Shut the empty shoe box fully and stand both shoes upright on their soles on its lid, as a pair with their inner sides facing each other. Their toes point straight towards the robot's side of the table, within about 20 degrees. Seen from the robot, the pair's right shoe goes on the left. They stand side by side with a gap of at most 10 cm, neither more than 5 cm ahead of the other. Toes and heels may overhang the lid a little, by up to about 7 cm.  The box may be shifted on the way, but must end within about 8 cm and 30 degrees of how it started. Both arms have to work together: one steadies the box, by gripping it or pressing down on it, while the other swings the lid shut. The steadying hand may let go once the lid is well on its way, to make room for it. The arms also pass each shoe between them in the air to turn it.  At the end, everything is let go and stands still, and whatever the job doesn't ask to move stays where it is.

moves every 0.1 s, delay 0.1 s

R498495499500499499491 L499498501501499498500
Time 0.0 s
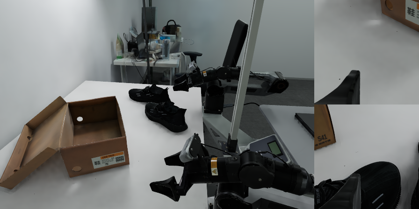C529 R521600486406532509513509599101 L501605348413539530538513592100

R496490498501498498491 L499496502503499495500
R490478496502496496469 L497491505506497491500
R484467495503495494473 L496485507509496487500
R478461494504494494486 L493483510512495484500
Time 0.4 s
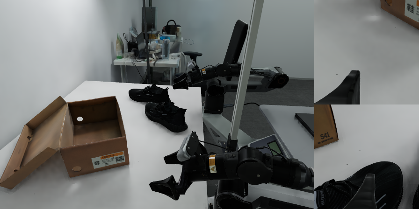C529 R520597485407536507511509599073 L501604348416544530537507593100

R474461494504493494500 L492483511513494483500
R480473495504495495500 L493488508510495488500
R477478495505494494500 L491489509510495488500
R472479494505493493500 L488489510510494486500
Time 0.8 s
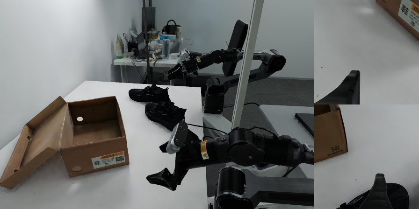C529 R512585483409541503506506600066 L499599351422554532532491594100

R476483495504494494500 L490490509509495489500
R472483494504494494500 L487489509510495489500
R467485493504493493500 L484490510511494488500
R470487493503494494500 L485490510510496489500
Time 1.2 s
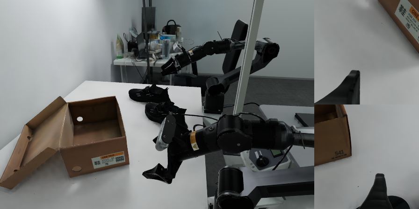C529 R504579482412547500501501600066 L495596354427561533523477594100

R468490493504494495500 L483490511511496490500
R464492491503493494500 L481490512511496489500
R466493492503494494500 L482491511510496490500
R464495491504493494500 L479492511510495490500
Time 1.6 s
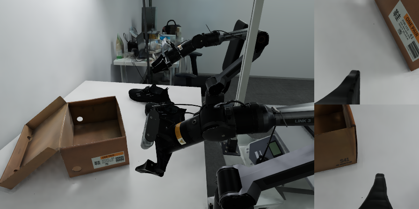C529 R493576480415553496495498600066 L489593357433565536514463592100

R461499489504493494500 L476493511511495490500
R462501490504494495500 L476493510511495490500
R462504489504494495500 L475493510512494491500
R460506489504493495500 L474494510512495491500
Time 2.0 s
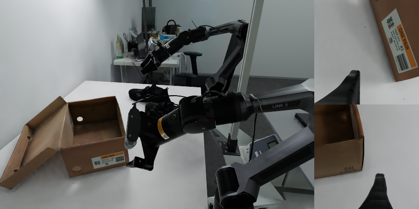C529 R480576477420559493488496599066 L482591360438568540504452588100

R460506488504493495500 L473494509512495491500
R460510487504493495500 L472495508512495492500
R461513485503493494500 L470497508512495492500
R461515485503493494500 L469497508512495492500
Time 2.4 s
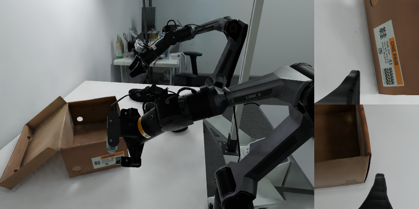C529 R467579473424564490482493598066 L472591362443569545492441581100

R462519485504493494500 L468498508513495492500
R463521484504493495500 L468499507513495493500
R465522484504493495500 L468499507513495493500
R476515488503495497500 L478498505509497496500
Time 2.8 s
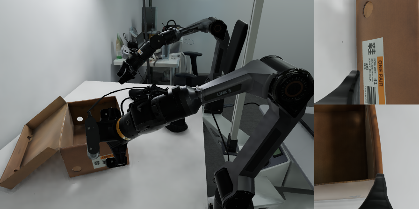C529 R455586468429569487475492597066 L462592364446567550481432571100

R480515489503495497500 L480499504508497496500
R481515489503495497500 L480500504508497496500
R481515489503495497500 L479500504508497496500
R483514490503496498500 L482500503508498497500
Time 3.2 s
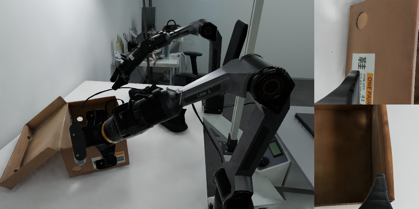C529 R448591465432572486471491595066 L454593365446565553475427564100

R486511492502496498500 L485499503507498498500
R489508493502497499500 L489498503505499499500
R491506494502497499500 L491497503504500499500
R493506494502497499500 L492498502504500499500
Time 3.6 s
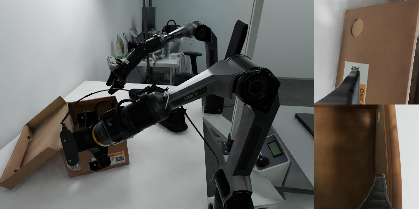C529 R444595463434574486469490594066 L450593365446564555471424558100

R493506494 L492498502504500499500
R493506493502497499500 L492498502504499499500
R492506493502497499500 L492498502504499499500
R494504494 L493498502503500499500
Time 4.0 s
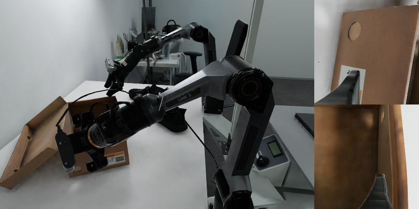C529 R442597462435574485467490594066 L448594365447563557469423556100

R496503496 L495497502
R498502497 L497497502
R499501497 L499497501
R499500497 L499497501
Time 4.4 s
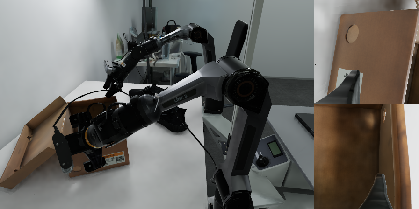C529 R441598462435575485467490594066 L446594365447562557468423555100

R499500497 L499497501
R499500497 L499497502
L500498501
hold
hold
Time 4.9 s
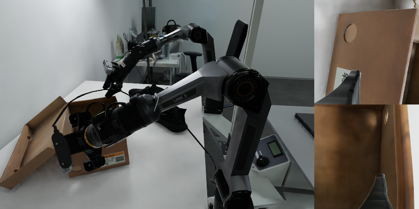C529 R441598461435575485465489593066 L446593365447562558468422554100

hold
hold
R497505499 L493502500502499500500
R494509498 L487503500504498499500
R489517497500500500485 L475507500509496497500
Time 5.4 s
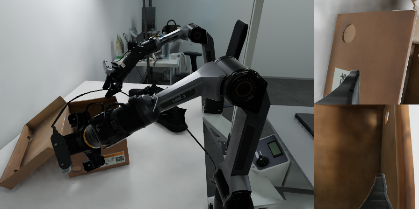C529 R440599461436575485465489593066 L445594365447561559468421553100

R484523495499501501485 L466510499512494496500
R485517496499501502492 L472508499510495496500
R486516496499501502488 L470509498510495497500
R485514496499501503489 L467511497512494496500
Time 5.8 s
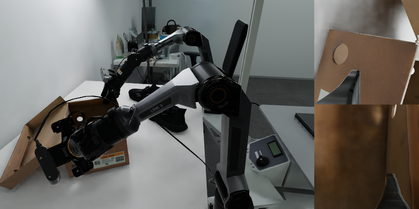C529 R437607459437577485464489593049 L435597365446557562461418541100

R486512496499501503494 L468511497512494497500
R489508497 L468514497512494497500
R492504498 L467514497512494497500
R495504498 L470514497512495497500
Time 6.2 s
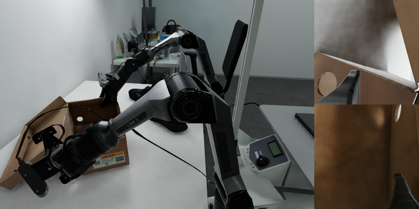C529 R434611458437576485464488593040 L424602363443550565454415525100

R496500499499501502479 L474513498511495498500
R496498499499501502479 L479511499509496499500
R496497499499501502490 L483509500507497499500
R497496500 L486507500506498500500
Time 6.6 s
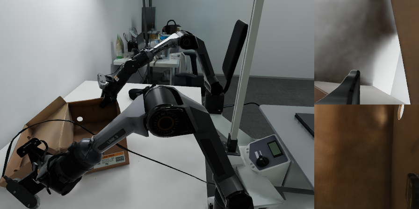C529 R433613458437576485464488593020 L415608362440544566450414512100

R497497500 L489505501505499500500
R497497500 L492504501504500500500
R498497500499501501480 L493503501503500500500
R499498500499501501480 L494502501
